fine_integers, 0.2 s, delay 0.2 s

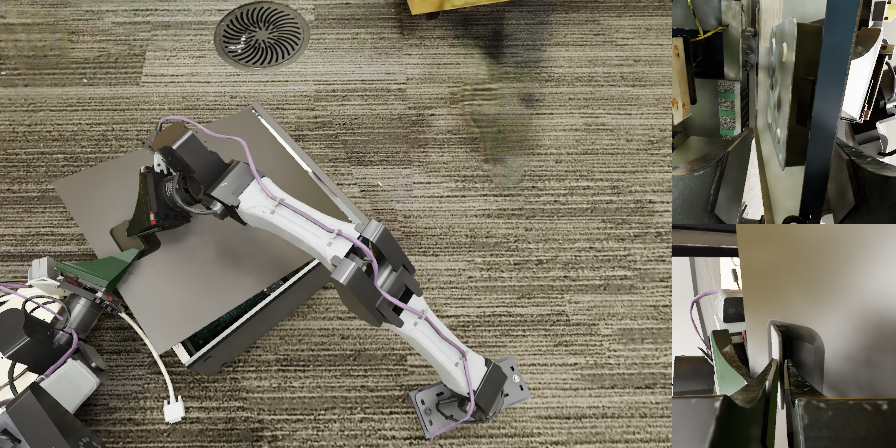R 440 238 283, 21 88 -42, 16 -46 -88, 6. L 388 251 261, 76 -64 -9, 9 -3 100, 56. Camera 60 1 966, 37 -13 -92, -32 -95 0
44003,23774,28342,-20214,-282,-3161,618,38799,25104,26122,15266,7391,6334,5618

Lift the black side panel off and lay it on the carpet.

43964,23753,28297,-20232,-296,-3145,0,39015,24450,26673,15424,6715,6370,5640
